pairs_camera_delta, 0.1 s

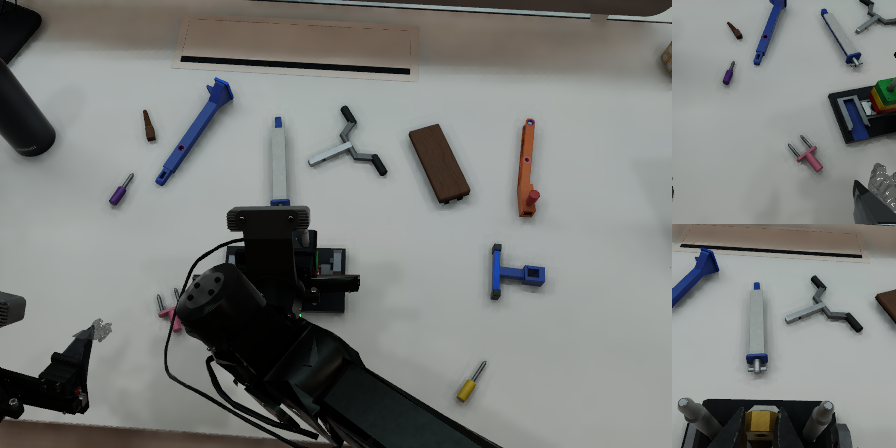R -61 19 667, 2 -58 81, 100 0 -3, 16. L -280 97 566, 19 -48 86, 97 21 -10, 88. Camera 765, 0 -42 -91

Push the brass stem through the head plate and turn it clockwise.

R: position x=+0 y=+2 z=+6 rotation rx=+0.2 ry=+0.1 rz=+0.0 grip=-16 | L: position x=+0 y=+0 z=+0 rotation rx=-0.1 ry=+0.0 rz=+0.0 grip=+1
